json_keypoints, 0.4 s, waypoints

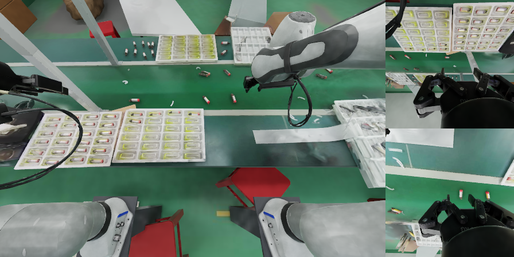R 559 -295 163, 14 1 -99, -9 100 0, 59. L 348 424 393, 46 1 -89, -1 100 1, 88. Camera 63 -2 708, 45 2 -89, 0 -100 -2
{"right": {"points": [543.1, -295.7, 281.8, 563.0, -334.3, 163.1, 555.7, -255.3, 162.7]}, "left": {"points": [292.6, 422.8, 499.1, 347.4, 477.8, 392.9, 348.6, 370.2, 392.4]}}

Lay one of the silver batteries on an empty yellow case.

{"right": {"points": [632.8, -252.4, 163.2, 637.2, -285.7, 43.2, 629.0, -219.4, 43.2]}}
